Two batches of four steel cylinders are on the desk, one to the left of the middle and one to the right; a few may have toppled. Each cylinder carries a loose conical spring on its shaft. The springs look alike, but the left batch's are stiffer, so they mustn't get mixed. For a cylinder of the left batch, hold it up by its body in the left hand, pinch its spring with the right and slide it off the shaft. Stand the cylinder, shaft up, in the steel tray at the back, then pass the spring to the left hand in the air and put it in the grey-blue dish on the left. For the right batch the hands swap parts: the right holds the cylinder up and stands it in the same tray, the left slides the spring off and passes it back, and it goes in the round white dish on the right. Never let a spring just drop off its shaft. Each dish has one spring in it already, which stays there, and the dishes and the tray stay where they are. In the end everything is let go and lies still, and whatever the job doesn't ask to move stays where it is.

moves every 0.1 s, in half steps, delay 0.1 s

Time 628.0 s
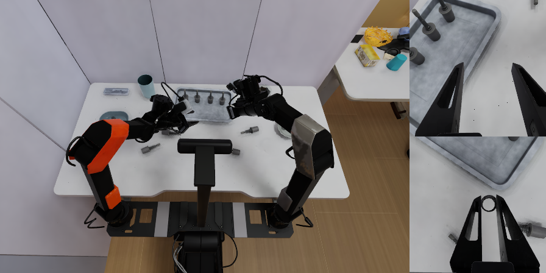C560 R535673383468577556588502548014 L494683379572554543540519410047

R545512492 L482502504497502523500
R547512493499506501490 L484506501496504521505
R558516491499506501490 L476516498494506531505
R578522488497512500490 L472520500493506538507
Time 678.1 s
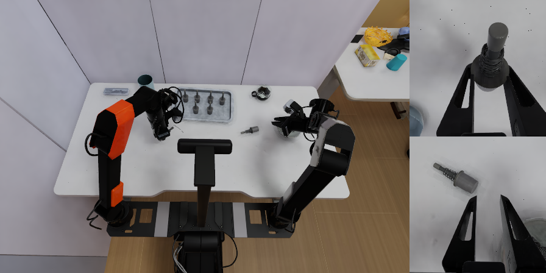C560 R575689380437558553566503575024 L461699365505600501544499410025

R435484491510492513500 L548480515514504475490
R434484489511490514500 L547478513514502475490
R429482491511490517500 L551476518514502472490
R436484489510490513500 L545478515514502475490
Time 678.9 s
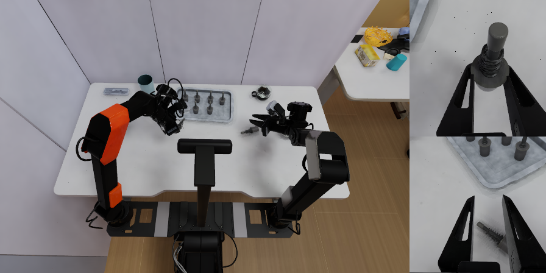C560 R549681378422535552556504583027 L478694373539591517542499409025

R431484489511492514506 L552474516516500470490
R435486488510490513500 L547478513514502475490
R436490489510490513500 L547478510514502475490
R431488492510492516500 L551476515514502472490
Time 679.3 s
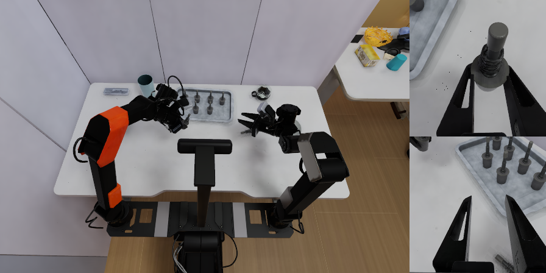C560 R537677377417522551553502585032 L486691376553581525543499410025

R435490491508490514500 L548476512514504475490
R435492494510490513500 L548476512513502473490
R435492499510492513500 L549476513513502473490
R436494498507490513500 L547478510513502476490
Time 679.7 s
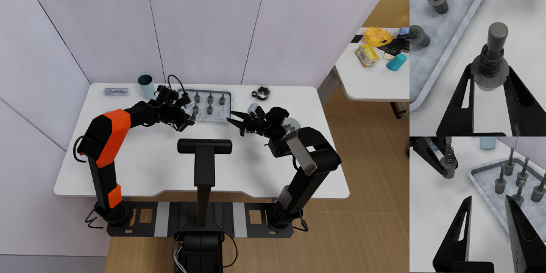C560 R524674377413510548548500588032 L495687380567568531543500410025

R462500498503494509500 L531486503507502485490
R470500504503496506500 L527490502506504489490
R472500508 L530488505506502489490
R469500508503496503500 L531488506507502487490
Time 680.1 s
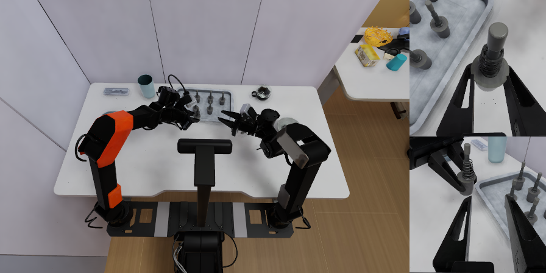C560 R518674377411505545546500589032 L499685382572560534543500410025

R473498507503496506500 L527490502506504489490
R479498507 L523492500503502492490
R483500505 L521492502501502493490
R484498504503498503500 L523490500504502493490
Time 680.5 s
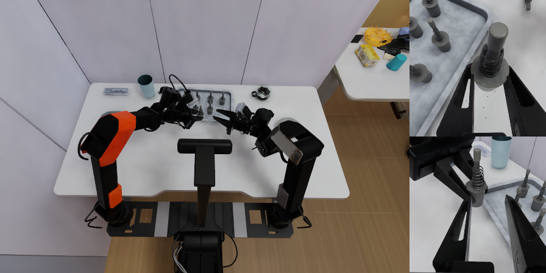C560 R513674378410502544544500590032 L502684383575556535542500409025

R483500505 L521490502504502493490
R483502505500498503500 L520490500503502492490
R489500503 L516492499503502494490
R493498501 L513494496
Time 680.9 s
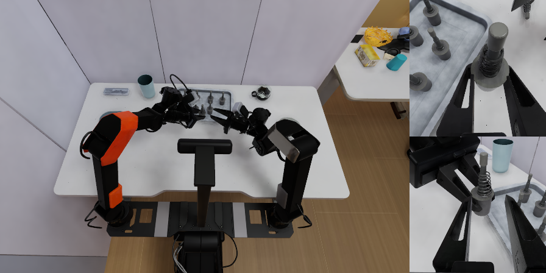C560 R511674379410500543543499590032 L504684384577552536542500409025

L510494496
L510494496
L509494497
L509494497
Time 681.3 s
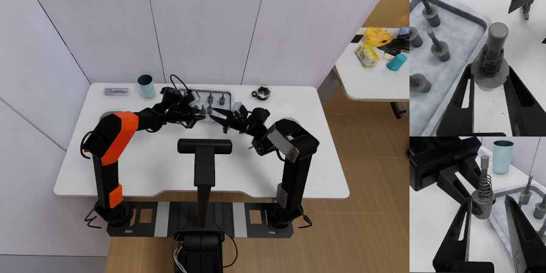C560 R511673379410500543543499590032 L505683384577552536542500409025

L507496499
L504496499
L503498500
hold
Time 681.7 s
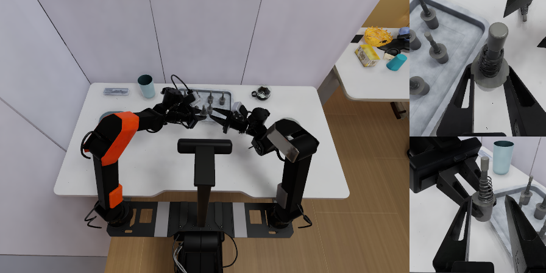C560 R510673379410500543543499590032 L505683383578552536541500409025

hold
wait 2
R487510504
R474518511
R464520515
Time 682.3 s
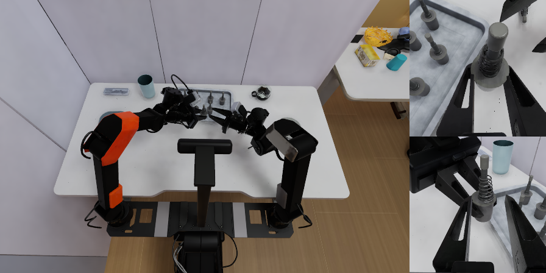C560 R508675380410500543543500590032 L505683383578551536541500409025

R462512518
R469502514
R474502508
R486504503500498500477
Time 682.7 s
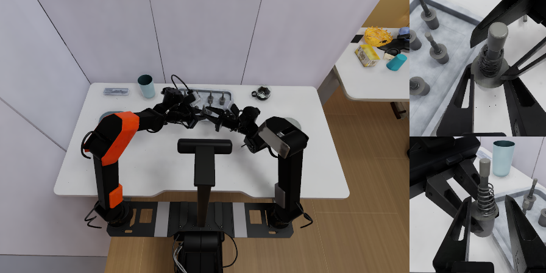C560 R503676384410499544544499590032 L505683383578552536542500409025

R493506499500498500477
R499504499500500500487
R501502499500500500492
R499500499500500500492
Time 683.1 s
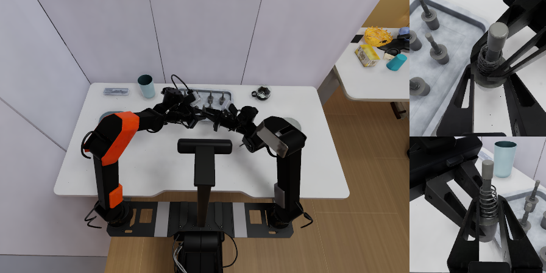C560 R502676384410499543543499590017 L505683383578551536542500409025

R499500499500500500493
R499486499
R499472499
R500454500
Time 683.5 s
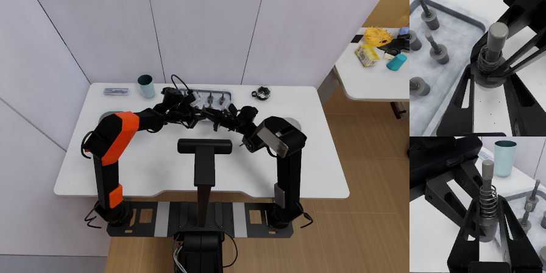C560 R501676383410501543543501590017 L505683383578551536542500409025

R500432500
R500414500506500503490 L499506499
R500410500507500504490 L500510497
R510436496 L493510513
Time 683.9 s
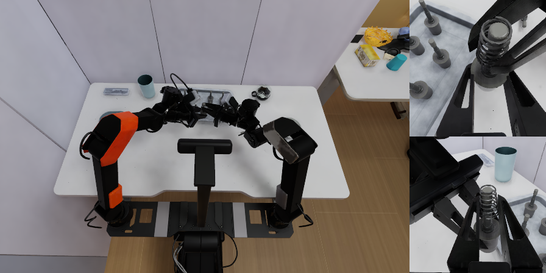C560 R501664383410500543543501590017 L505682383578550536541501409025

R521466490 L486508531
R526488489 L468514551500496500490
R527498490 L451524567500490500490
R521500493 L454524559501488501490
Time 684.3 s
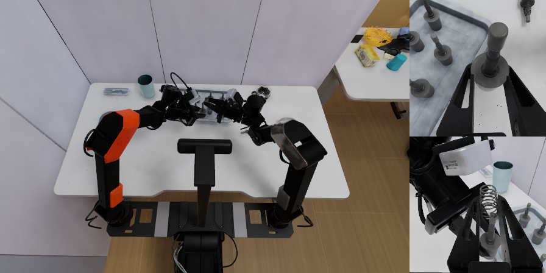C560 R505659381410499543543500590017 L502685389578551535541498409025

R517500495 L453526555501488501490
R514500494 L449530553501490501490
R514500494 L443534556501488501490
R511500497 L441540555500486503490
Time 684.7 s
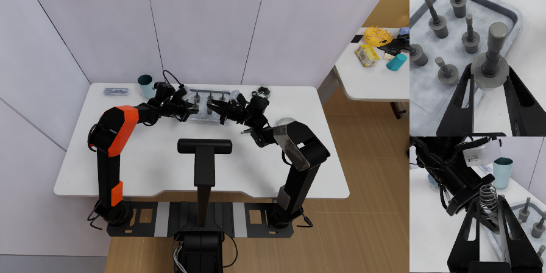C560 R507660380410500543543500590017 L494690398576551540546499411025

R510500499 L441544552500488503490
R509500497 L444544549500490503490
R507502499 L447550549499488501490
R507502499 L453558546500488500490
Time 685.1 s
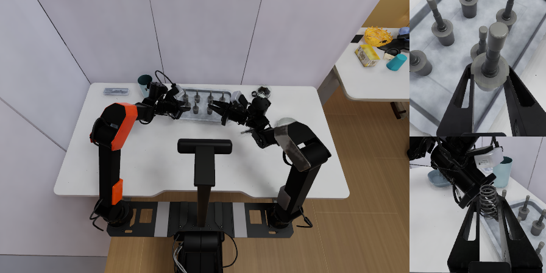C560 R508660380410499543543500590017 L485698406573552544552499414025

R506502500 L461554538500490503490
R501504501 L476554527499492501490
R496506501500502500490 L488550520499492501490
R493510501 L494538514
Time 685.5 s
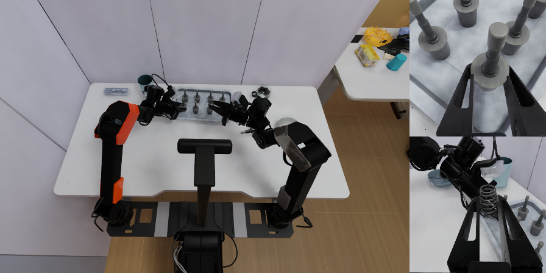C560 R508660380410499544544499590017 L482707410571552547555500417025

R490512501500504500490 L497530508
R489514503 L497514506500498500517
R487514501500504500490 L496504507503498500517
R486518503 L486488500500498500512
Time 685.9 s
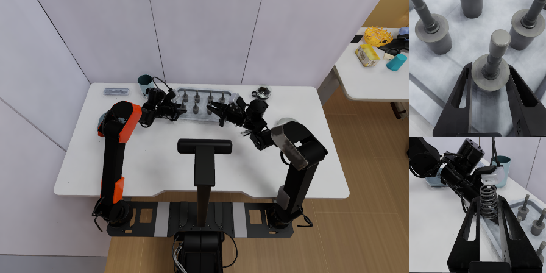C560 R506663381411499546546500589017 L482710412571552548556501417039

R483520503500504500490 L477472491
R482520504500506500490 L472448486499494504500
R483520503499504499490 L468428487497488506500
R484516501501504499490 L469418488499486507500
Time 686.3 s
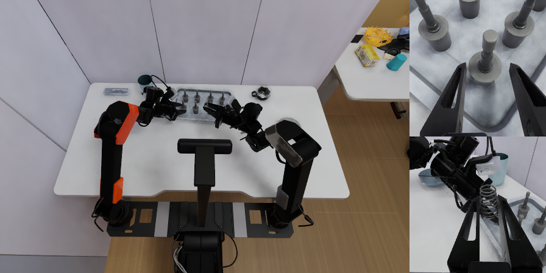C560 R503667382413499549549500587017 L479704408568556547558498418041

R484514504 L482412490499486507500
R483514503500504500490 L493408487496486507500
R484514504 L502408484494486508500
R489506503 L506432486499492504500
